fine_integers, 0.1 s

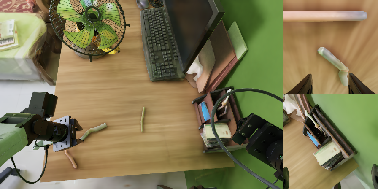R 159 -350 296, 55 -29 -78, -57 -81 -10, 98. L 241 137 44, 6 -37 -93, 99 15 1, 43. Camera 95 -61 675, 43 -6 -90, -7 -100 3
15915,-34951,29609,27193,-9116,9956,9812,24116,13703,4379,18401,21385,-3555,4298

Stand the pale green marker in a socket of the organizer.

15910,-34946,29617,27186,-9089,9984,9820,23738,13723,2564,18532,21422,-3683,4437
